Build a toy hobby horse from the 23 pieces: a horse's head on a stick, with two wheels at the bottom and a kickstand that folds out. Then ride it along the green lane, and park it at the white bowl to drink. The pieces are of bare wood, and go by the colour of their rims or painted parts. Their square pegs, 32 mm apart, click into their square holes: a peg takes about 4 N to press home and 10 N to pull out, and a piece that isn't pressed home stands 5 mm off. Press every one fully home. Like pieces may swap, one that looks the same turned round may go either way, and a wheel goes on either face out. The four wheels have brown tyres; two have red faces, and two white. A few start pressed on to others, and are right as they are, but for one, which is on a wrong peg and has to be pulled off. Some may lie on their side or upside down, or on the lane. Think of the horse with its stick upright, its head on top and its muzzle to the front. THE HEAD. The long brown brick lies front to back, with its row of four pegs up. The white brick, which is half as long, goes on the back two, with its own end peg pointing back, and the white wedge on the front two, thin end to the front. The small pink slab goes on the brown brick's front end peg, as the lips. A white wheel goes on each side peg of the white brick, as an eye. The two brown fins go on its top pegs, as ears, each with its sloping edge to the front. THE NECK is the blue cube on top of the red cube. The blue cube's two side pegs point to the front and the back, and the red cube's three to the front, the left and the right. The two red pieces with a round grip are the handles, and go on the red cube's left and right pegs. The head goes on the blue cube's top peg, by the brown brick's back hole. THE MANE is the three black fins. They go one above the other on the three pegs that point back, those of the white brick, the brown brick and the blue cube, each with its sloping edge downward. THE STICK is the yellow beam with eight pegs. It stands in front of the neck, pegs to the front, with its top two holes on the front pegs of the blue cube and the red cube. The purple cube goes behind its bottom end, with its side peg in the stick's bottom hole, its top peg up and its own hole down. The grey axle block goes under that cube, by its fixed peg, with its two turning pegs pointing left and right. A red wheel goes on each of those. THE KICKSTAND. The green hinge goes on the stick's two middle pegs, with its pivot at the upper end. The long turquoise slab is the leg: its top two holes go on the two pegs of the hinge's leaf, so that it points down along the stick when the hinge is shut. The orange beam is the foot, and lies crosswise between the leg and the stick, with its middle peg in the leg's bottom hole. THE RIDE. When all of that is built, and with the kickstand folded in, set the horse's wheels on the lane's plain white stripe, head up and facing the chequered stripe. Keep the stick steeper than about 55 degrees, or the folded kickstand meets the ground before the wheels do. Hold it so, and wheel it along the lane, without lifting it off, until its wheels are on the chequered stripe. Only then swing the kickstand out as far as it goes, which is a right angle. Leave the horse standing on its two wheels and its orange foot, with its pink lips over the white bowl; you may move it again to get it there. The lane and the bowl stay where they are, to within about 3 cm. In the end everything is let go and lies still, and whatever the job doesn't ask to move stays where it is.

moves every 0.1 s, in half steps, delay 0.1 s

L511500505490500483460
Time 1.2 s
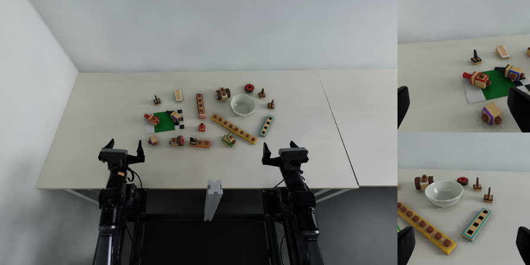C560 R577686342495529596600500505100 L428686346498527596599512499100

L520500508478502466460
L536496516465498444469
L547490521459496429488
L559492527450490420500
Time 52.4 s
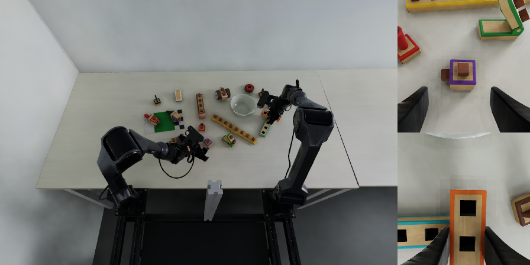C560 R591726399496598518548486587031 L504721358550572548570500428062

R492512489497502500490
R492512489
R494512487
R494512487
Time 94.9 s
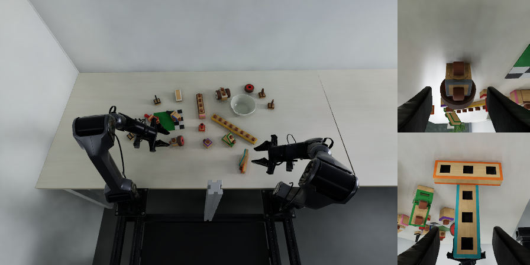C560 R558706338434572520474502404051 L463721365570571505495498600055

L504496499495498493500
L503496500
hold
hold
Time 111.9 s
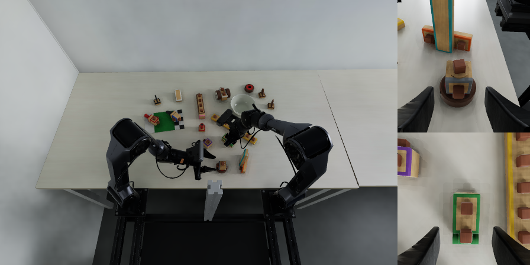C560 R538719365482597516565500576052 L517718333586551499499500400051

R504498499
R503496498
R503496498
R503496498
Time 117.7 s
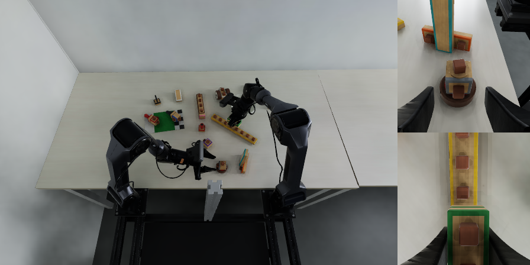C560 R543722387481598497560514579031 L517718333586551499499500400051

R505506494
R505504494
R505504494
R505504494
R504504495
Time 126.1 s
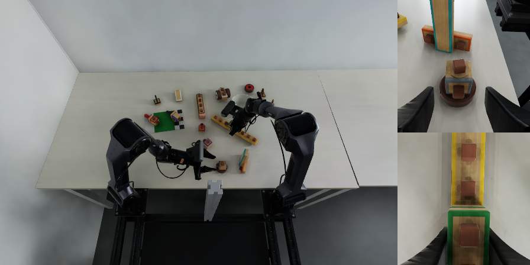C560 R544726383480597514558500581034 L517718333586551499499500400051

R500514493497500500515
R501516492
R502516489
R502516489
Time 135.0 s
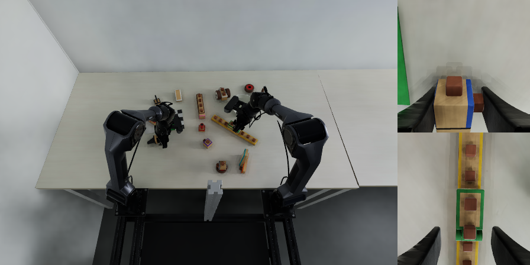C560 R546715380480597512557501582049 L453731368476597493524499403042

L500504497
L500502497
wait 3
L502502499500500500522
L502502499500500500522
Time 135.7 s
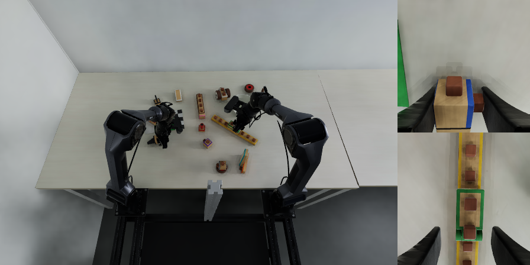C560 R546715380480597512557501582049 L452731368476597493524499403043

L502502499500500500518
hold
hold
hold
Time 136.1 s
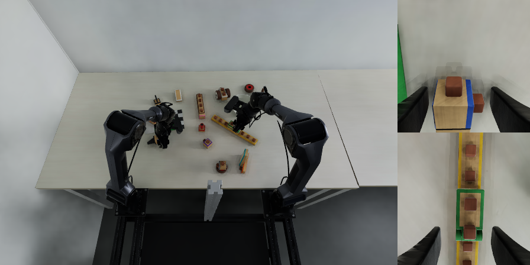C560 R546715380480597512557501582049 L452732368476597493524499403062

hold
L504486502
L508472504
L513448505
L519424509502498499500
L516418516508478494500
L512424521513458494500
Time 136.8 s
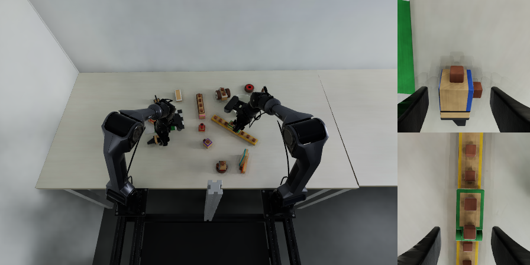C560 R546715380480597512557501582049 L454723370476597493528500404062

L502440528519436492500
L497452534520422491500
L492464537520412491500
L491472539519408489500
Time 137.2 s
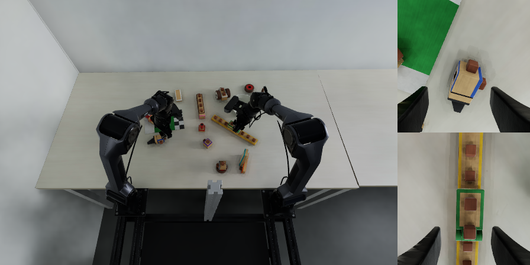C560 R546715380480597512557501582049 L454717374481598495558507419062

L491478539517406490500
L489486537515406490500
L488490538512406489500
L488492538512406489500
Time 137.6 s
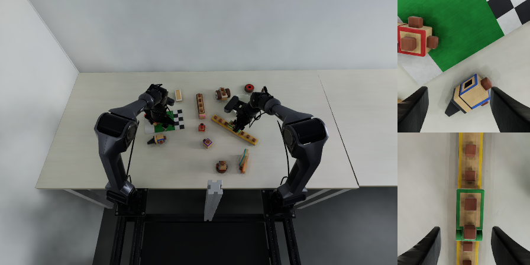C560 R546715380480597512557501582049 L452715380487599497591510460062

L486492539512406489500
L485490538510406490500
L485492540509406489500
L483494542509406489500
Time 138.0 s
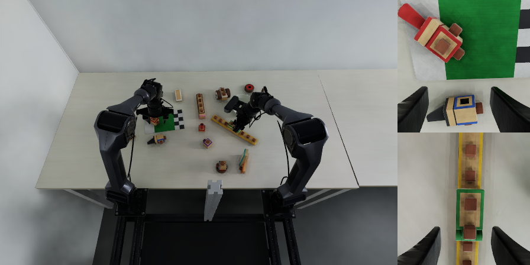C560 R546715380480597512557501582049 L449715387494600499598506519062

L482500540507408490500
L482504537505408489500
L484508533503420490500
L485508530501428492500
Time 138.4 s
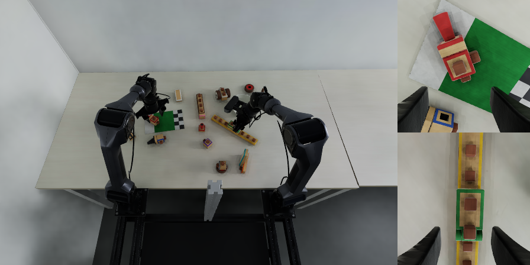C560 R546715380480597512557501582049 L445716393498600500576502565062

L489506525501446494500
L492504520501456494500
L496500512500474497500
L500496507500488497500
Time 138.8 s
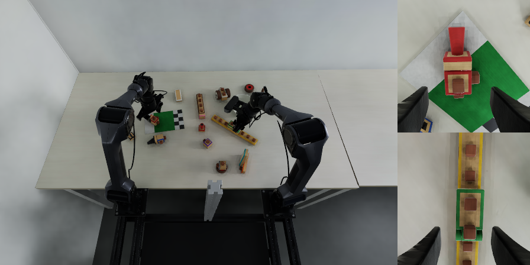C560 R546715380480597512557501582049 L443719396500600499558501582062

L502492506
L502492506
L501492504
L501492504
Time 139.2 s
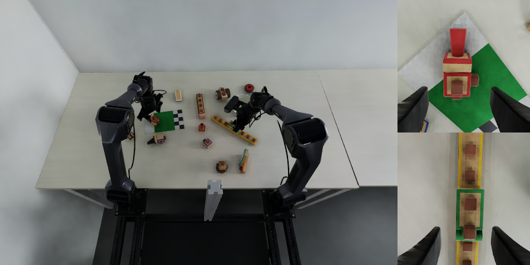C560 R546715380480597512557501582049 L443719396500600499555500583062

L501492502
L501494502
hold
hold
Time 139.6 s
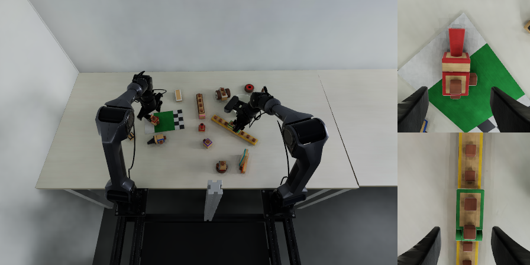C560 R546715380480597512557501582049 L443718397501600499555500584062

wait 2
L503516500500502503500
L504534499499502506500
L501548502
L500558500
L500556500
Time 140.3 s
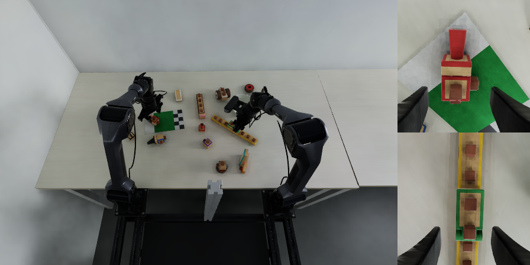C560 R546715380480597512557501582049 L443723397500600498554501584062

L497550500
L498538501
L499530498
L499520498
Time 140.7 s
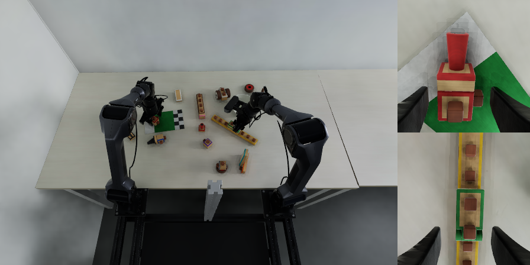C560 R546715380480597512557501582049 L443729397500600498554501584062

L499514498
L498510497
L498510497
L498510497
L498508497
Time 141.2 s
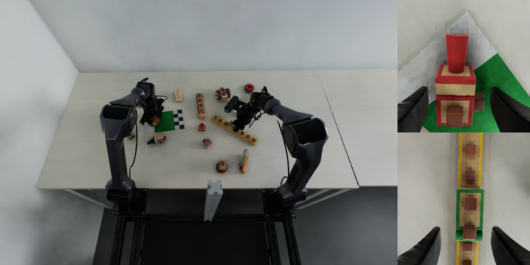C560 R546715380480597512557501582049 L443730397500600499554501584062

L500506497
L502504499
L502504499
hold
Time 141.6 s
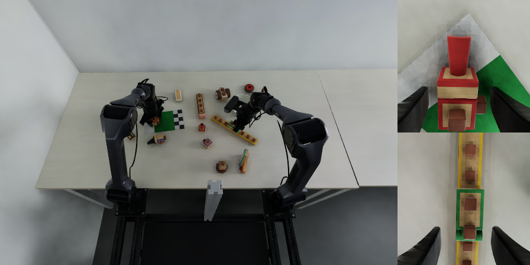C560 R546715380480597512557501582049 L443731397499600499555502584062

hold
hold
hold
L500500500500500500460
L500500500500500500460
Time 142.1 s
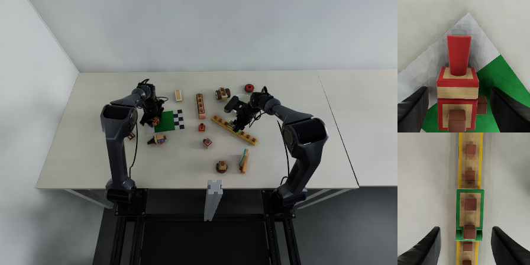C560 R546715380480597512557501582049 L443731397499600499555502584048

L500500500500500500460
L500500500500500500460
L500500500500500500460
L500500500500500500460
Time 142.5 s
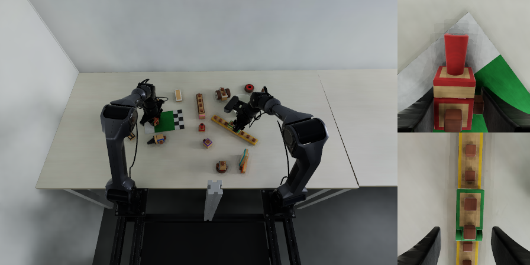C560 R546715380480597512557501582049 L443731397499600499555502584042

R500500500500500500505 L500484500
R500500500500500500505 L500468503
R497496500502496499500 L500442503
R494494499503494498500 L500416503
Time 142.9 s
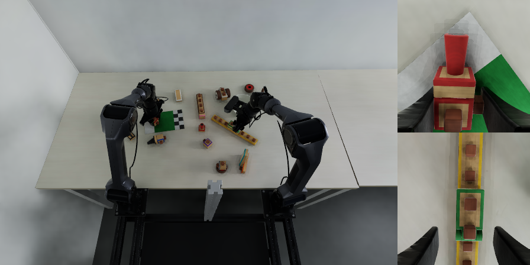C560 R546715380480597512557501582053 L443729396499600498555503584042

R484464499517470490500 L501424504
R472436498530448484500 L501446504
R459426497538428473500 L500470503
R454430501540420469500 L501480502
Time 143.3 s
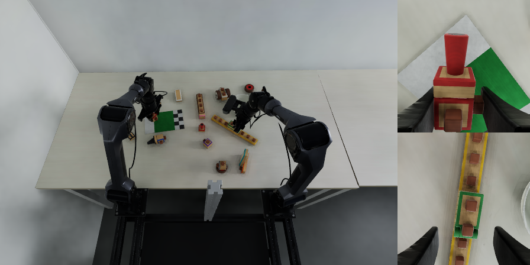C560 R543707380484596521538486592053 L443721397498600498555503584042

R450454501535414463500 L501482504
R446474507530412459500 L501482504
R441488510528414456500 L501482504
R436494514528414456500 L501482504
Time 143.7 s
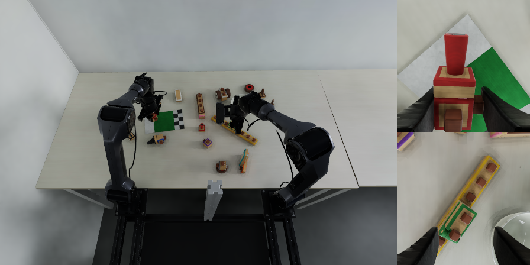C560 R536702380491595531486468594053 L443721396498600498555503584042

R429502511525414455500 L501486504
R427504510524412454500 L500492503
R420510508522414452500 L500496500
R414514507522414452500
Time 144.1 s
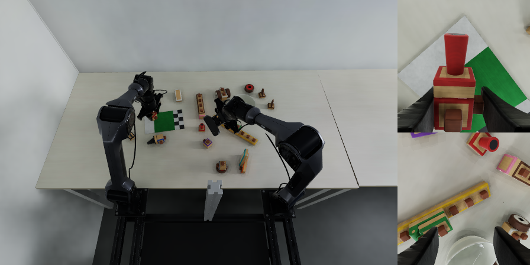C560 R527702381497592539442466574053 L443719397499600499555502584042

R412534504520416452500
R411550502517418451500
R417564497511428453500
R426570496507438458500
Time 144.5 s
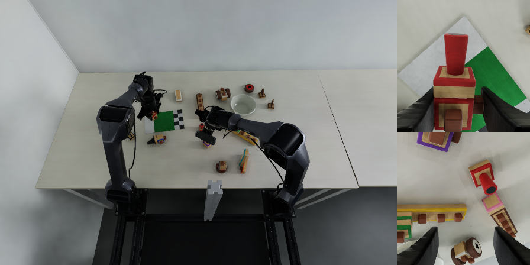C560 R513709381500588547408481535053 L443719397499600499555502584042

R442562494504452468500
R455554495503462473500
R472532498503478483500
R481514501501488492500
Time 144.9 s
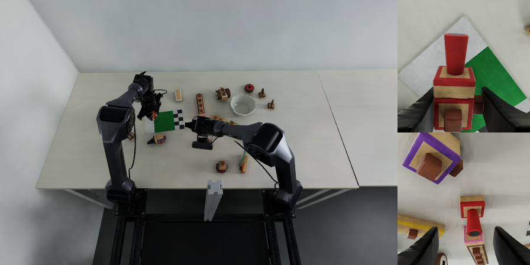C560 R505720380504587548400500509053 L443719397499600499555502584042

R488502501500494497500
R491500501
R493502500
R493502500
